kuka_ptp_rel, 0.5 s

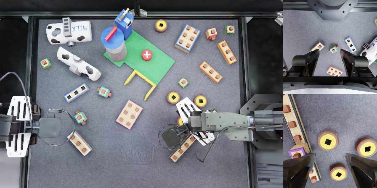R joints 1 -6 35 -2 57 -31, 3 -175 75, 1 1 -100, 84 55 2, 52. L joints -6 -36 37 0 88 -5, -10 303 193, 0 -1 -100, 100 0 0, 53. Camera 2 -9 844, 12 0 -99, 0 -100 0

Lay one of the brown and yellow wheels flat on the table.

R: PTP_REL {A1 0.10, A2 2.33, A3 1.13, A4 -0.05, A5 -3.51, A6 0.08}
R: GRIP(54.0)
L: GRIP(53.6)
